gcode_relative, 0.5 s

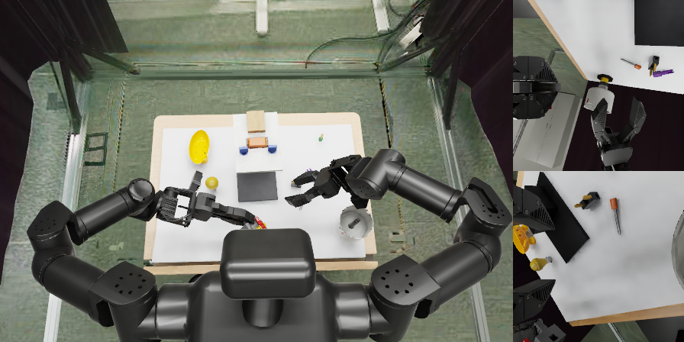R 356 -114 139, 4 67 -74, -84 42 34, 75. L 258 24 175, -22 -92 -33, 15 -37 92, 12. Camera 3 16 1334, 34 -1 -94, -2 -100 1

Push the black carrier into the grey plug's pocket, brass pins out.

T1 G91 G1 X14.0 Y-7.9 Z-9.0 A-10.5 B5.4 C-17.6 S75.3
T2 G91 G1 X-0.4 Y0.0 Z-0.1 A-0.1 B0.1 C0.0 S0.0
